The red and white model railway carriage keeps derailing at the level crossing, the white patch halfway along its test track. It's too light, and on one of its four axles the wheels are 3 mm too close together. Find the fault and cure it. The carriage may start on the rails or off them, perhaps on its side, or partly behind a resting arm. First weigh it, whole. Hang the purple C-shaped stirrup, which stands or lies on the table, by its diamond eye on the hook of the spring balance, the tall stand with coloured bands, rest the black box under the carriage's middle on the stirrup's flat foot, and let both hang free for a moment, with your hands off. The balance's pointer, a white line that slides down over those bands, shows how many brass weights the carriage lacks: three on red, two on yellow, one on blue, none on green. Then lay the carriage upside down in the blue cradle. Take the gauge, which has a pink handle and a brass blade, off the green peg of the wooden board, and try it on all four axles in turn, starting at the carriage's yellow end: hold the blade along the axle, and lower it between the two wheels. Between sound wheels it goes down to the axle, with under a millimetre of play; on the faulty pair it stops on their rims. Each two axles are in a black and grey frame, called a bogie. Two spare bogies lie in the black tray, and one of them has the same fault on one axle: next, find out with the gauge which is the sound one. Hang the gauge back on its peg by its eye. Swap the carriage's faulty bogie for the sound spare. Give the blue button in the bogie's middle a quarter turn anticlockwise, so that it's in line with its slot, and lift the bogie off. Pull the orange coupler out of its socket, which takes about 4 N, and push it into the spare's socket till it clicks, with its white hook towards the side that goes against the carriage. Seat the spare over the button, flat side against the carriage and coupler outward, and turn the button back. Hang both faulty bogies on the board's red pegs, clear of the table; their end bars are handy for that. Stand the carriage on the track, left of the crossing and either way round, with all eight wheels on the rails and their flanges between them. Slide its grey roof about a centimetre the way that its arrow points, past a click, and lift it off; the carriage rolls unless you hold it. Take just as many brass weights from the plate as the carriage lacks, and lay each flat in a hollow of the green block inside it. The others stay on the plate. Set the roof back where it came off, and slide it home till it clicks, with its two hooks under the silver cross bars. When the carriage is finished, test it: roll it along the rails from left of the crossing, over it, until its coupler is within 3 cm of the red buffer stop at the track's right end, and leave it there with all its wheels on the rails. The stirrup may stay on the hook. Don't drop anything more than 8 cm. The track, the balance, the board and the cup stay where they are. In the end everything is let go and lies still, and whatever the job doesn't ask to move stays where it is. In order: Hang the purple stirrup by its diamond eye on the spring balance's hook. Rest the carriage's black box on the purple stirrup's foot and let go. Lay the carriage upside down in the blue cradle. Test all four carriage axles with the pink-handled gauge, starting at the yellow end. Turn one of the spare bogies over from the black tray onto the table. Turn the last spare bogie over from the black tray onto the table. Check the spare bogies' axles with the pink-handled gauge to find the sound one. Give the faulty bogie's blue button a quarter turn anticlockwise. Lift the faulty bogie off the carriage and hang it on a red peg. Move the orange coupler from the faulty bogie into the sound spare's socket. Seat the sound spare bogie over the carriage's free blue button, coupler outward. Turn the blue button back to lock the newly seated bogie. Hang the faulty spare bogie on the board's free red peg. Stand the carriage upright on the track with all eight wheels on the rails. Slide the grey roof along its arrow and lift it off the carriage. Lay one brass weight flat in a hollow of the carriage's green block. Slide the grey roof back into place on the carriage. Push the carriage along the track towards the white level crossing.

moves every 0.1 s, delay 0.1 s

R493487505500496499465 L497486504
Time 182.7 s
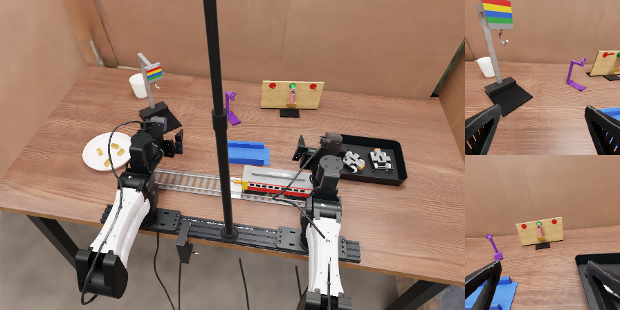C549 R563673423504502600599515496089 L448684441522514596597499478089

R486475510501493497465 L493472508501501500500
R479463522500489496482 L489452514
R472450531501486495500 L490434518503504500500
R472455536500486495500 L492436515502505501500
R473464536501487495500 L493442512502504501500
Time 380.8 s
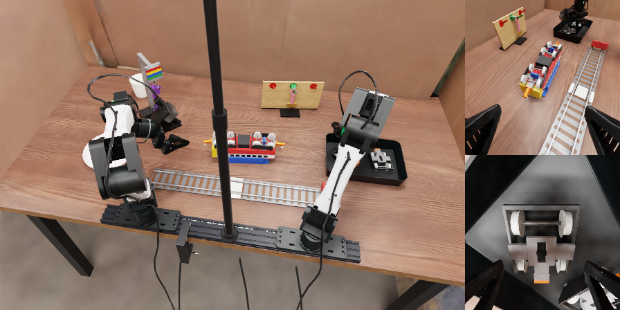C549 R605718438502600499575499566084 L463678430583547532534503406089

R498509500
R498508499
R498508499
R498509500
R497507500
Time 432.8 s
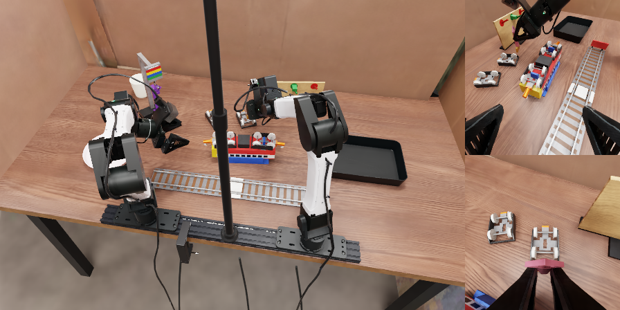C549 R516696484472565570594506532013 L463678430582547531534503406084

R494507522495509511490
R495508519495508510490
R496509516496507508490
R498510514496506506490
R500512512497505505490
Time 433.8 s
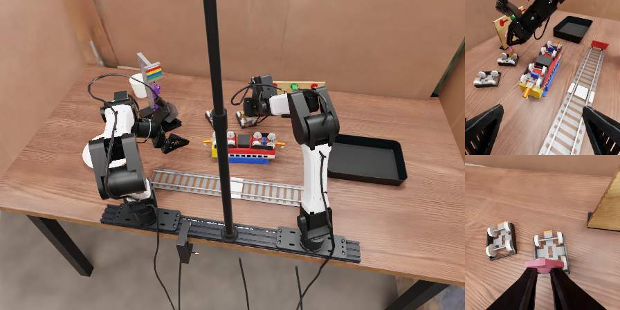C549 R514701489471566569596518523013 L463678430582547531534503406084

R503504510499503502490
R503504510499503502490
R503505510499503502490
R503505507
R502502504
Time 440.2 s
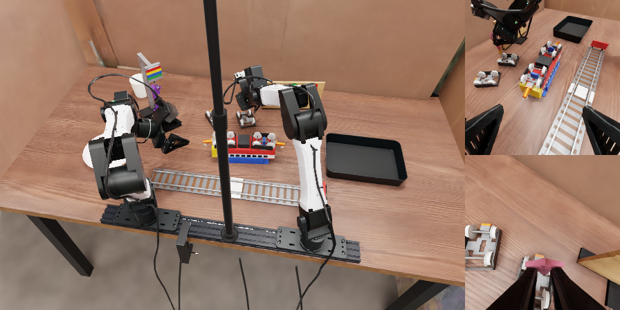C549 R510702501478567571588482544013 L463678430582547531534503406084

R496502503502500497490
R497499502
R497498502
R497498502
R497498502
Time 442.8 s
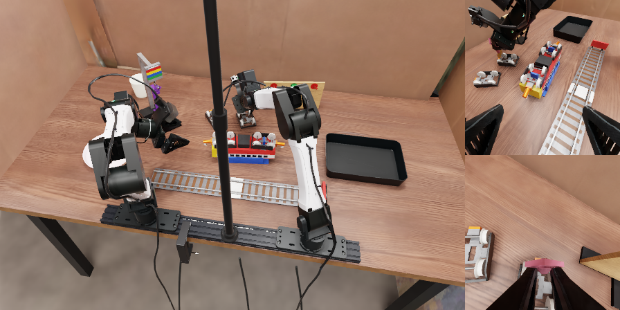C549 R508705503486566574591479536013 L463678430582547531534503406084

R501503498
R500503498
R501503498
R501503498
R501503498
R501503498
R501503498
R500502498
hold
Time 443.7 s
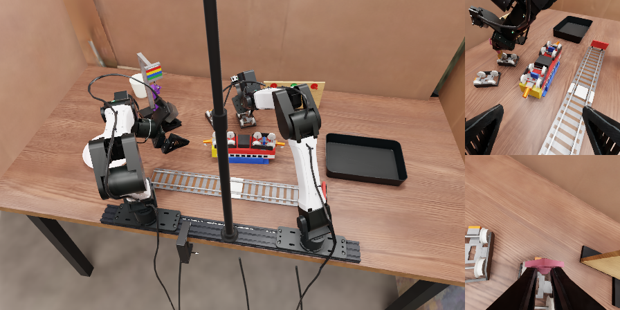C549 R509706503486567573591479536013 L463678430582547531534503406084

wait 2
R499501499499501500490
R498501499499502501490
R497500499499503504490
R498500500499504505490
R500500500499507507490
R501500501498508509490
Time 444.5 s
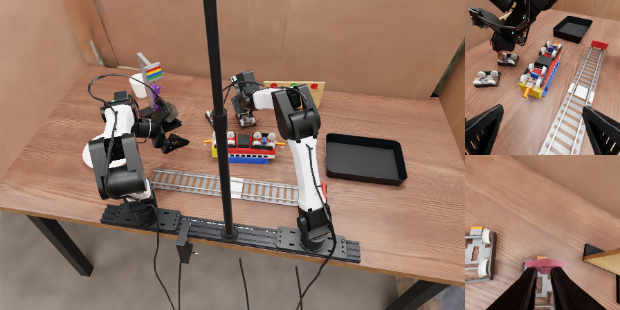C549 R508706502486567573593483533013 L463678430582547531534503406084

R501501501498509509490
R502501501498510509490
R502503501498509508490
R502505501498508507490
R502506501499506505490
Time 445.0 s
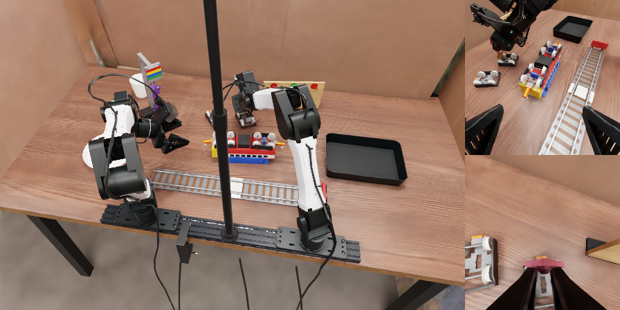C549 R508706502487567573597492524013 L463678430582547531534503406084

R502507501499505504490
R502506501499504502490
R501506501499503501490
R501504501
R501503501
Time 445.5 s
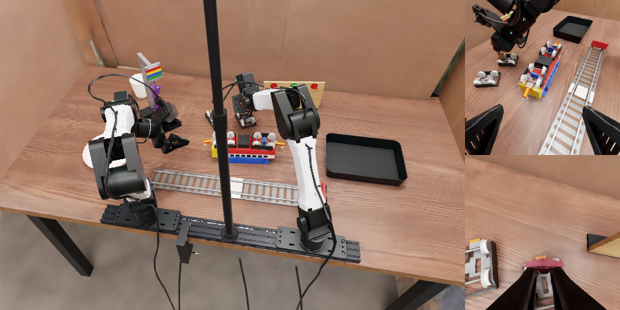C549 R509707503489567573598496519013 L463678430582547531534503406084

R501502501
R501502501
hold
hold
hold
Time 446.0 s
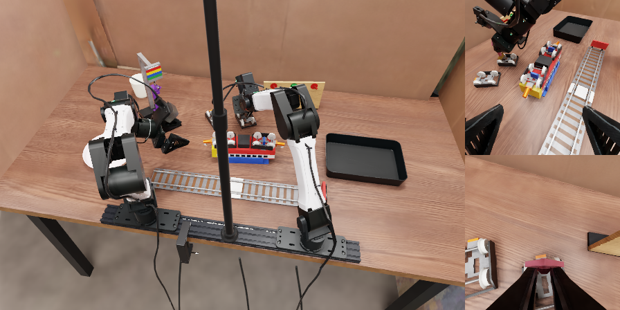C549 R509708503489567573598496518013 L463678430582547531534503406084

hold
R500498501
R500498501
R500498501
R500498501
R500498501
hold
hold
R500498501
hold
hold
hold
R499498501
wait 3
R503500503499494501490
R507501505497488501490
R505503504496483502490
R503504504497481503490
R496504501498486502490
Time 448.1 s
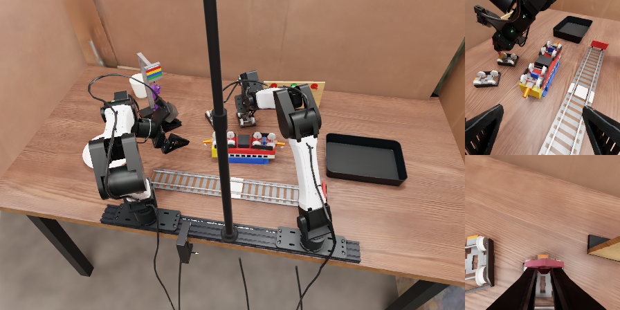C549 R512708504482569570596498527013 L463678430582547531534503406084

R489503497499490502490
R488484497502493502490
R489467498504494502490
R490462498504495502490
R490458498505495503490
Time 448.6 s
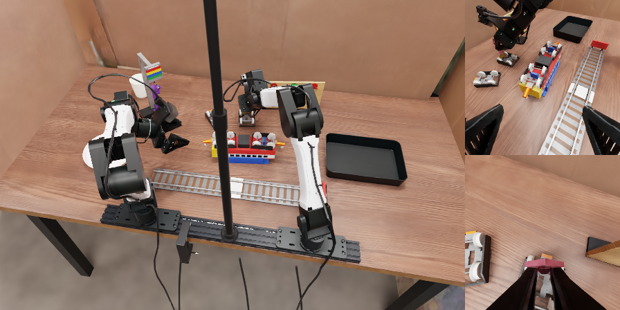C549 R512708504480571568595498530013 L463678430582547531534503406084

R487450498507495503490
R484445498507494504490
R472460499506493503490
R462476500504493503490
R456493499502492502490
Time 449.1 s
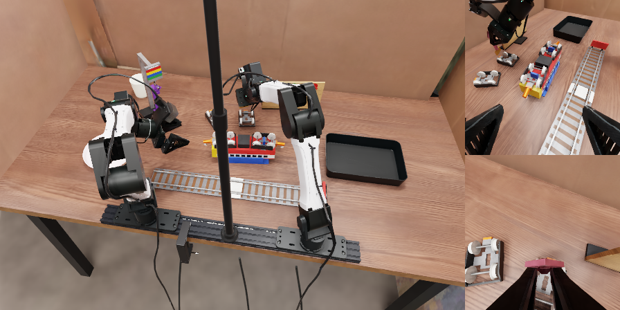C549 R506699504476568569594498534013 L463678430582547531534503406084

R453499499501493501490
R454506499499494501490
R459504499499495501490
R470499501501497502490
R476497502501498502490
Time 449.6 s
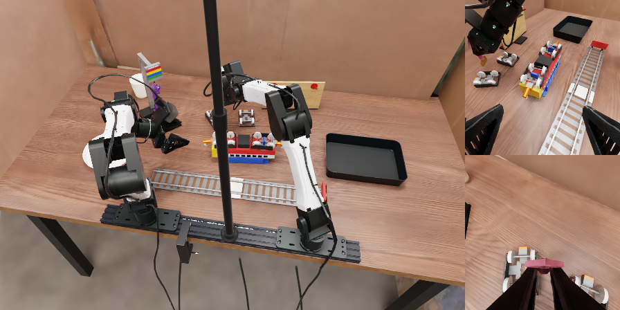C549 R487699503469567567590499543013 L463678430582547531534503406084

R480499503501498501490
R480501502
R481503500
R484502500500498501490
R487501500
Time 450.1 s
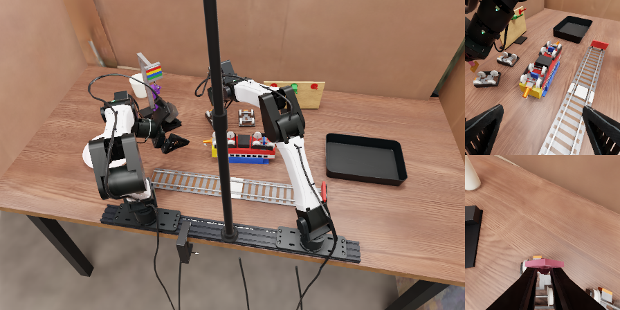C549 R480698504467566567589499545013 L463678430582547531534503406084

R492504500
R495506500
R495509500
R496510501
R496509500
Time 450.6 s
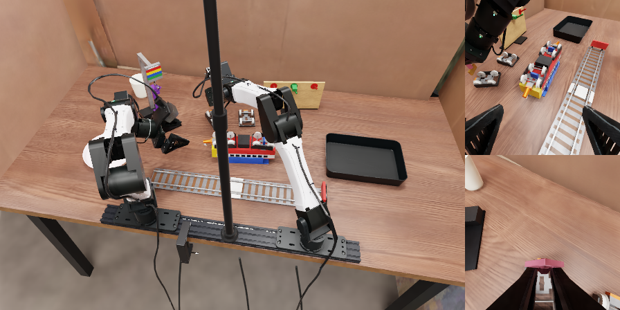C549 R479700504467566567589499545013 L463678430582547531534503406084

R497507499
R497504498
R497503498
R497503498
R497503498
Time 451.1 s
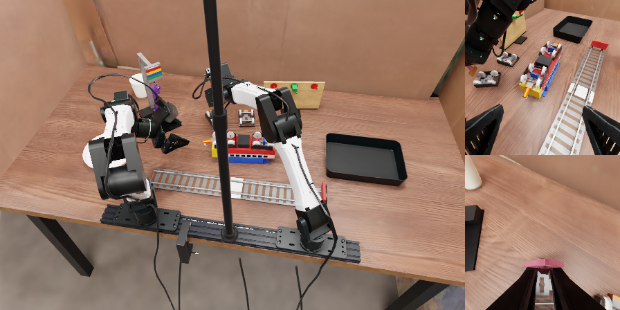C549 R478701504466566568589500545013 L463678430582547531534503406084

R498504498
R499504498
R500505498
R500505498
R500505498
R500505498
R500505498
R500504498
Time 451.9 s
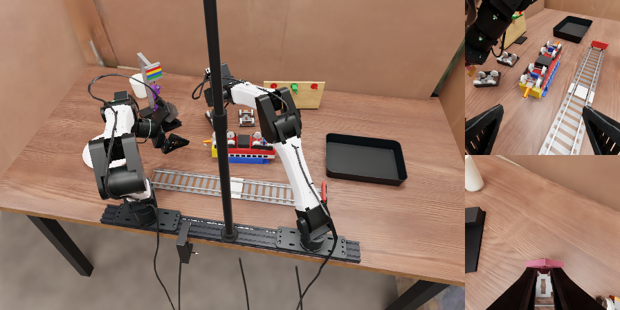C549 R478701504466565568589500545013 L463678430582547531534503406084

R500503499
R500502499
hold
hold
hold
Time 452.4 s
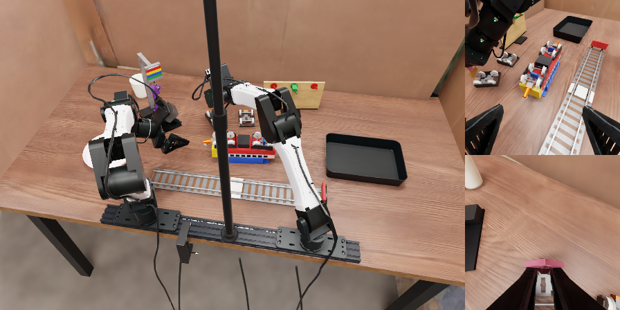C549 R478702504466566567589500545013 L463678430582547531534503406084

hold
R500502500
R500505499
R500507499501499500490
R500507499
R500506499
R499503500
hold
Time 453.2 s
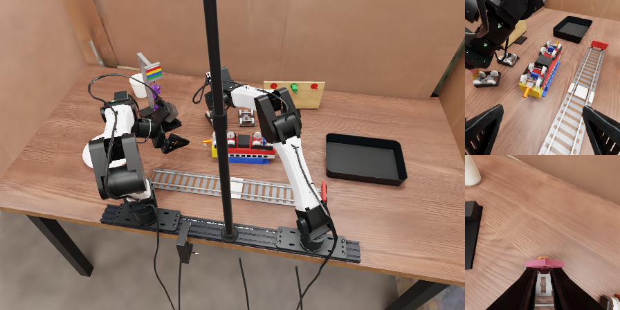C549 R478704504466565568589500545013 L463678430582547531534503406084

hold
hold
hold
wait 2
R498496502502500501490
R497493505
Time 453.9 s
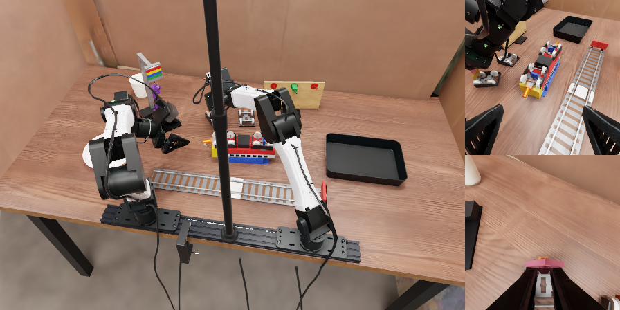C549 R478704504466565568589500545013 L463678430582547531534503406084

R497495504
R497496504
R498498502500500500490
R500502500499500499490
hold
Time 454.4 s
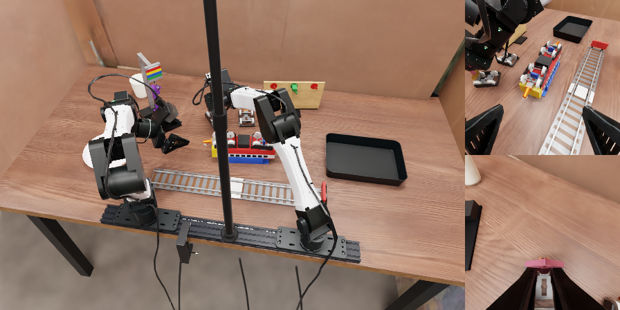C549 R477705504466565568589500545013 L463678430582547531534503406084

hold
R502477503502501501490
R505452506506501503490
R516451503505503502490
R527451500504505502490
R539451499506507502490
R549456498506508503490
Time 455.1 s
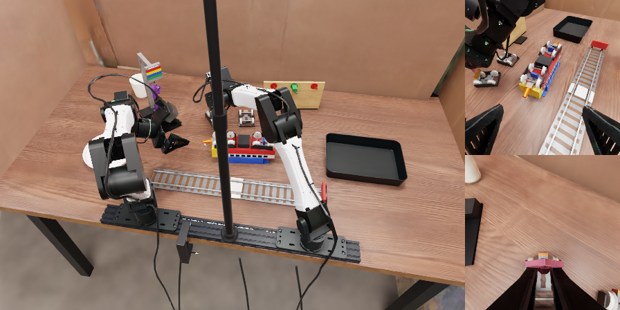C549 R481702502467567567590500544013 L463678430582547531534503406084

R552463498506509503490
R551468497505509502490
R550470495505509502490
R549470494505509502490
R535469497506507502490
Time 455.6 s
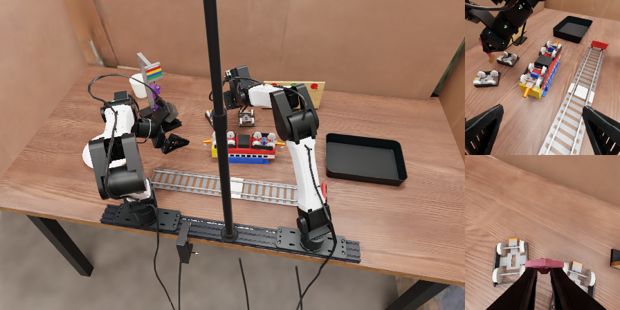C549 R500700499474567570594500535013 L463678430582547531534503406084

R536469497506506502490
R541470495506507502490
R545471492505507502490
R549470494505508502490
R550470494506508501490
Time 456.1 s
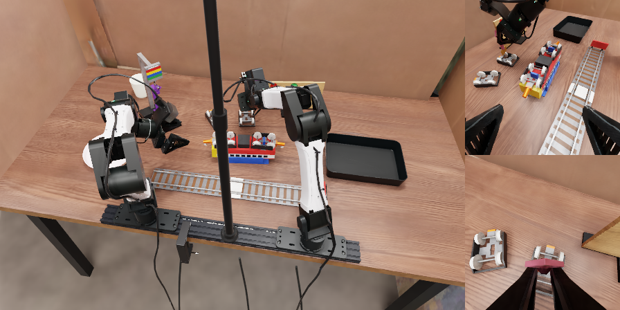C549 R515699496481567572596500526013 L463678430582547531534503406084

R549471493506508501490
R534473495505505501490
R533473495505505501490
R538474494505505501490
R544475491505506501490
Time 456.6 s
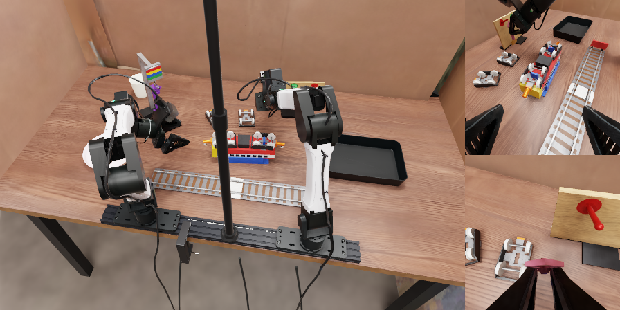C549 R530698494487567573598500518013 L463678430582547531534503406084

R535474495506505501490
R535474495506505500490
R538474494506506500490
R543475491505506500490
R535474494506505500490
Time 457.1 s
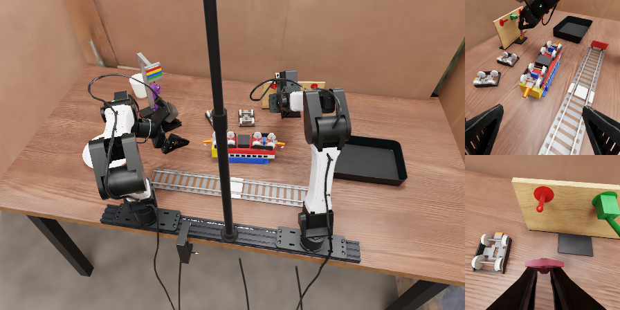C549 R546697491493567574600500509013 L463678430582547531534503406084

R532477497505505500490
R528481499505504500490
R527483499504504500490
R527484499504504499490
R522484499504503499490
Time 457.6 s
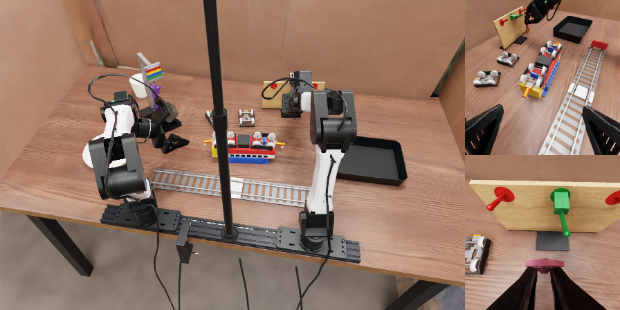C549 R555696491497566575600500503013 L463678430582547531534503406084

R514486502504502499490
R509488505503501500490
R507490507503501500490
R507491509503501500490
R508492512503501500490
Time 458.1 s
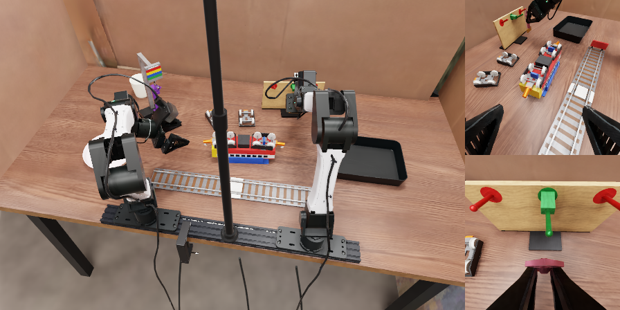C549 R558697491499567574600500502013 L463678430582547531534503406084

R508489514504501500490
R508484514505501500490
R507481512506501500490
R507479511506501499490
R507480510505501500490
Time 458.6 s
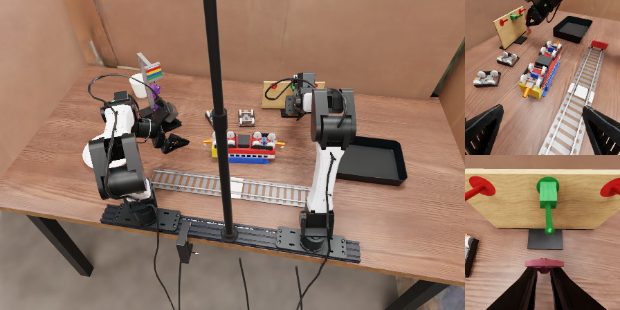C549 R559700492499568573600500502013 L463678430582547531534503406084

R507480510505501500490
R507480510505501500490
R506485507504501500490
R504491503
R501494501
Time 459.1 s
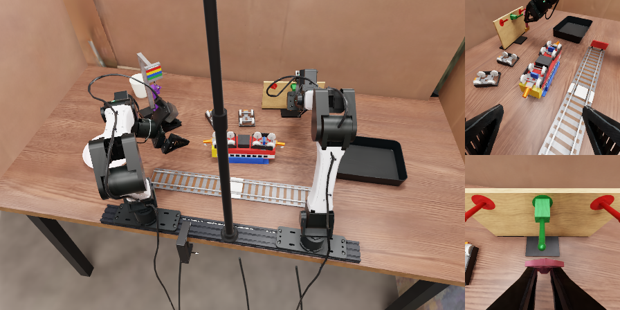C549 R560697495500566575600500501013 L463678430582547531534503406084

R500495501
R500495501
R500495501
R500495501
R500495501
R500496500
R500497500
R500497500
R500497499
R500497500
R500498500
R500498500
R500498500
R500498500
hold
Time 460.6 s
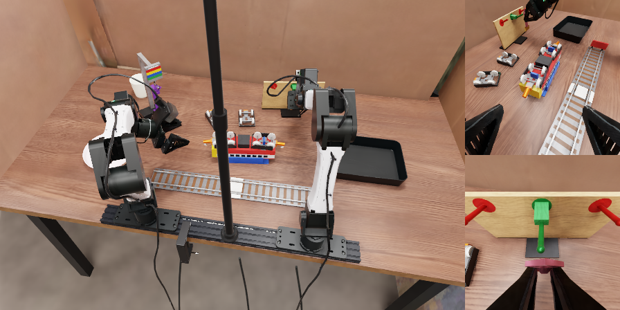C549 R560695495499565576600500501013 L463678430582547531534503406084

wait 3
R498501503
R497501506501498501490
R497503508
R497507508
R497510510
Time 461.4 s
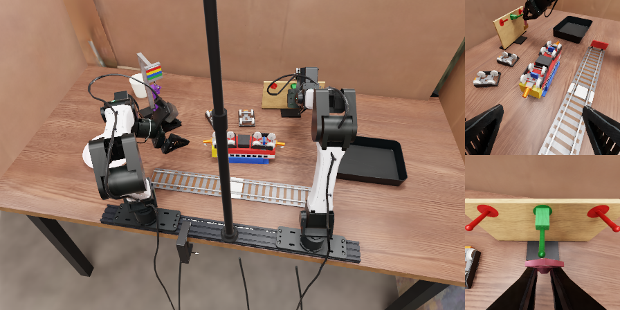C549 R560694496499563577600500502013 L463678430582547531534503406084

R498512512
R499519515
R499523516
R499527517497499500490
R499528516496499500490
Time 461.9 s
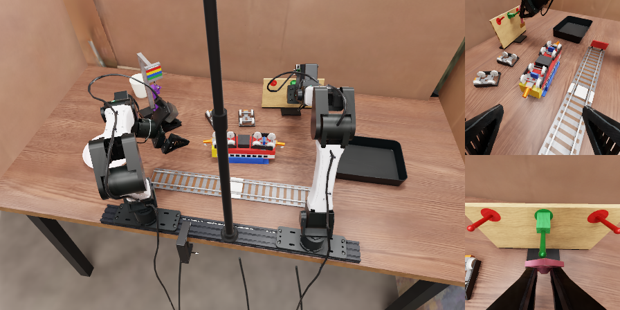C549 R560694501498562578600500502013 L463678430582547531534503406084

R499525514
R500520512
R500515509
R500513507
R500512505499500500528
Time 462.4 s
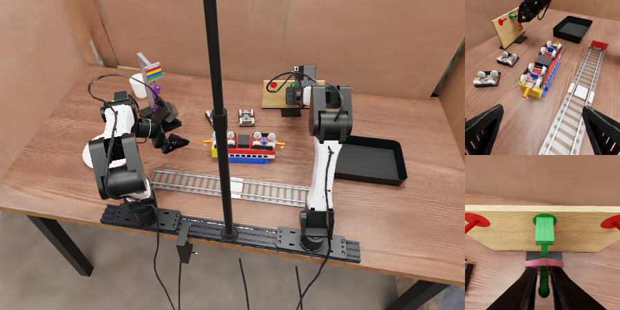C549 R559698504497563577600501503013 L463678430582547531534503406084

R500512504499500500528
R500512504499500500521
R499517501
R500520499496500500500
R500517498496500500500
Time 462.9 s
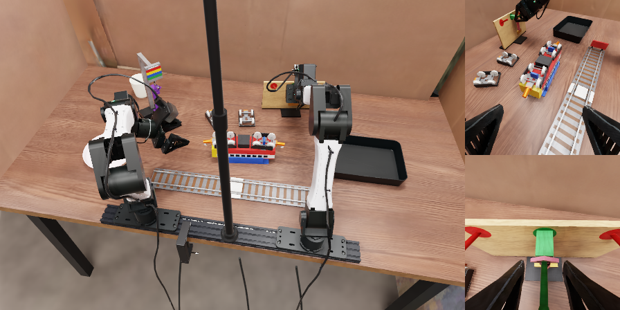C549 R559698506497562578600501503040 L463678430582547531534503406084

R500505492
R500494486
R500487478
R500480470
R500475471
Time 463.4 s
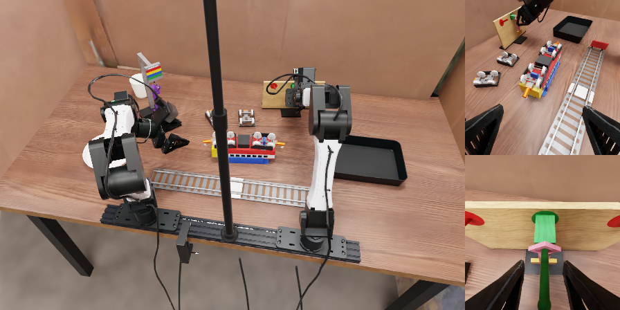C549 R559699502497565576600501503040 L463678430582547531534503406084

R500475475
R500486481
R500495485
R500500488
R500499489
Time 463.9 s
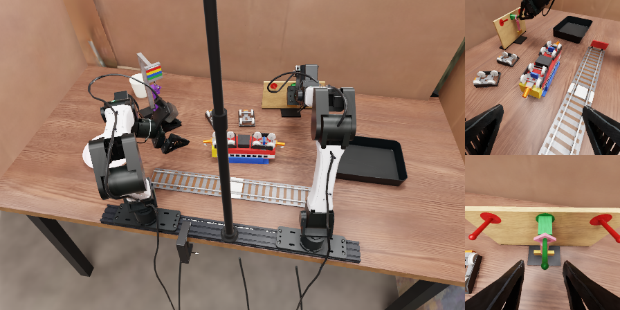C549 R559693498497563578600500503040 L463678430582547531534503406084

R500498489
R500498489
R500497493
R500496496
R500499498
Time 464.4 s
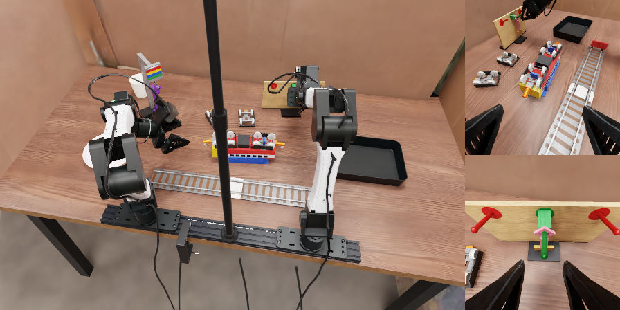C549 R560693496497564577600500503040 L463678430582547531534503406084

hold
hold
hold
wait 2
R491500489498501501485
R482499478495501501485
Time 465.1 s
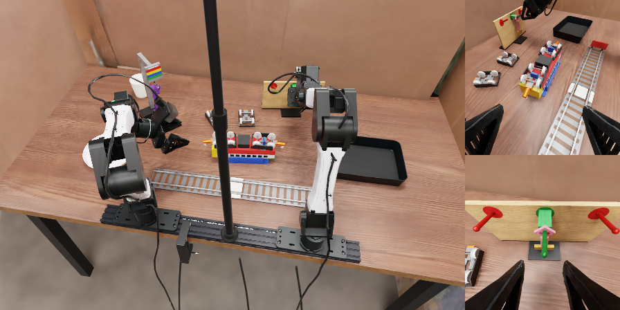C549 R559693495497565576600501503033 L463678430582547531534503406084

R479496469493502501491
R475491468494502500500
R478492466494503500500
R481494465494504500500
R482495465493504500500
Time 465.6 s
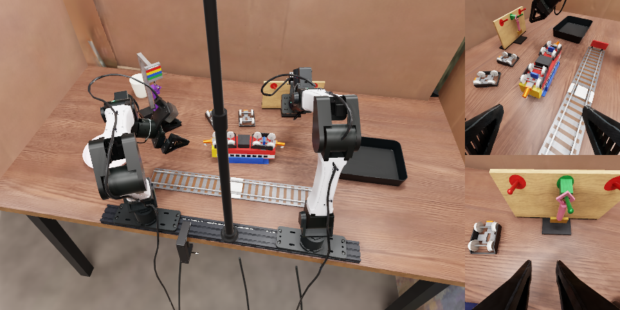C549 R551692479495574567600502505025 L463678430582547531534503406084

R481495465493504500500
R487496478496504499500
R487496478496505499500
R485499473494505499500
R481498466492504499500
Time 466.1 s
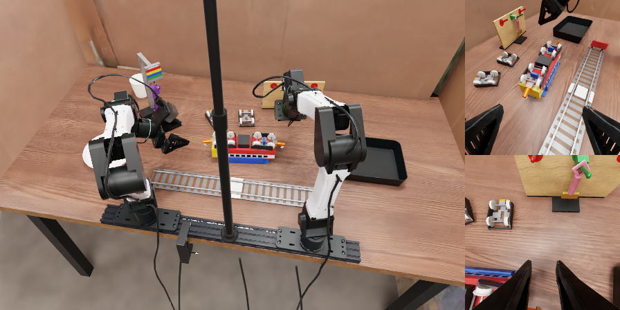C549 R544691466496580560600502505025 L463678430582547531534503406084

R486496478496504500500
R483491484497505500500
R477490483495505500500
R469485482495505501500
R476478496501505501500
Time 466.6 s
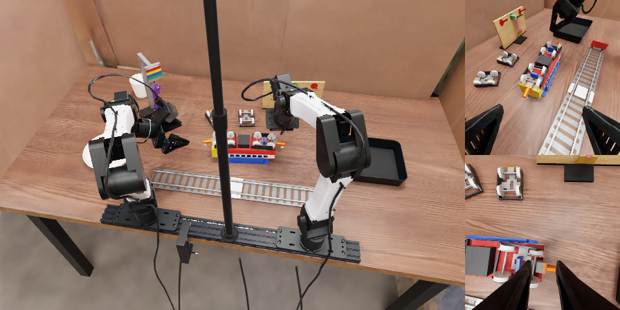C549 R535692450497589546600501505025 L463678430582547531534503406084

R474481502500506501500
R469489501495506500500
R460497500491505500500
R467502503493505499500
R466502507494506500500
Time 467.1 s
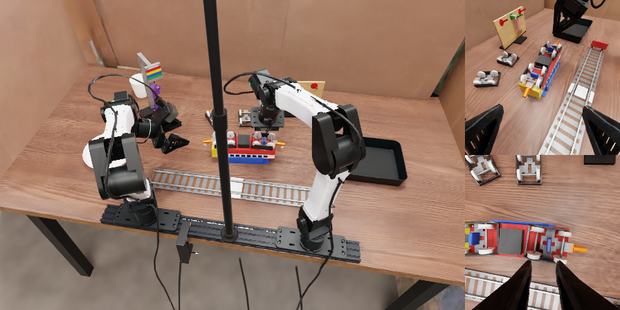C549 R522689445497593536600502504025 L463678430582547531534503406084

R462499510493506501500
R454499512492505501500
R461501511494504502500
R459503511493504502500
R457503510492504502500
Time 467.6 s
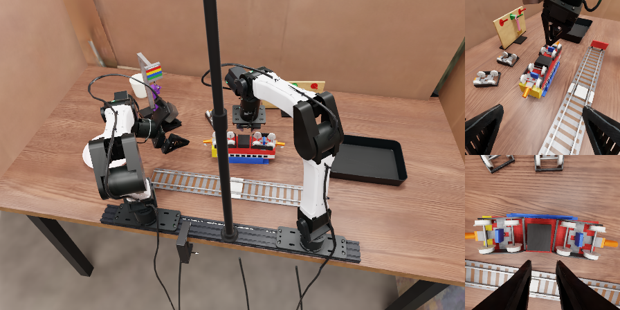C549 R510689446499597523600501501025 L463678430582547531534503406084

R451504512492503502500
R459506510493503502500
R466510510494503502500
R472512509495503501500
R474514507496502501500
